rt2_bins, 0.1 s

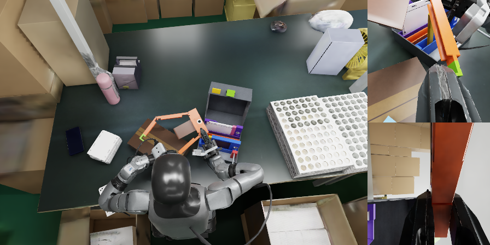R 320 -113 200, 87 38 32, -36 3 93, 14. L 232 19 162, 39 -86 -33, -90 -42 5, 0. Camera -131 -30 1120, 47 0 -88, -5 -100 -2

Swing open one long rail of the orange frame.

0 128 128 128 128 128 128 255 128 128 128 128 128 128 255
